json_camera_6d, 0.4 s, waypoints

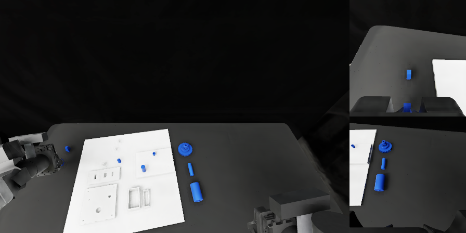R 209 268 376, -13 -5 99, 99 -11 13, 49. L -454 184 605, -14 -12 98, 98 -14 13, 9. Camera 621, 2 -65 -76
{"right": {"position": [0.209, 0.268, 0.376], "rotation": [-0.106, -0.992, -0.063, 0.985, -0.113, 0.127], "gripper": 0.049}, "left": {"position": [-0.454, 0.184, 0.605], "rotation": [-0.120, -0.983, -0.136, 0.982, -0.138, 0.127], "gripper": 0.009}}

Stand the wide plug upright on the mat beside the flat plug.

{"right": {"position": [0.210, 0.268, 0.376], "rotation": [-0.106, -0.992, -0.062, 0.985, -0.113, 0.127], "gripper": 0.049}, "left": {"position": [-0.454, 0.190, 0.620], "rotation": [-0.102, -0.980, -0.171, 0.985, -0.124, 0.123], "gripper": 0.000}}
